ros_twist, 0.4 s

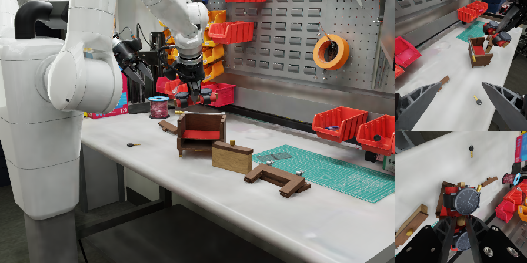R 479 -28 199, 38 32 -87, 47 74 48, 16. L 486 239 221, 34 -57 -75, -86 -52 0, 82. Camera -434 -978 471, 67 69 -28, 72 -70 0

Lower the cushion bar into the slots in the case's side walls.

right_twist: {linear: {x: 0.069, y: 0.020, z: -0.029}, angular: {x: 0.26, y: 0.05, z: -0.47}}
right_gripper: {position: 0.000}
left_twist: {linear: {x: 0.000, y: 0.000, z: 0.000}, angular: {x: 0.00, y: 0.00, z: 0.00}}
left_gripper: {position: 0.083}
